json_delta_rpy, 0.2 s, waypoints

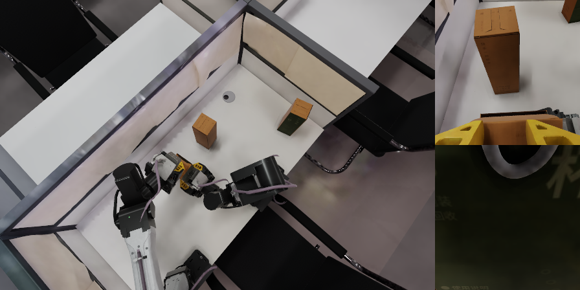R 244 -52 70, 96 11 -26, 11 -99 2, 66. L 270 -48 251, 11 -84 -53, -99 -10 -5, 26. Camera 75 -30 1009, 17 -19 -97, -74 -67 0

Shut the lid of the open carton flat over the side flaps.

{"right": {"position": {"x": 0.9, "y": -1.3, "z": 1.5}, "rotation": {"roll": 0.2, "pitch": -0.1, "yaw": 0.1}, "grip": 0.67}, "left": {"position": {"x": -3.3, "y": -4.0, "z": -40.9}, "rotation": {"roll": 2.8, "pitch": 3.8, "yaw": 1.6}, "grip": 0.29}}
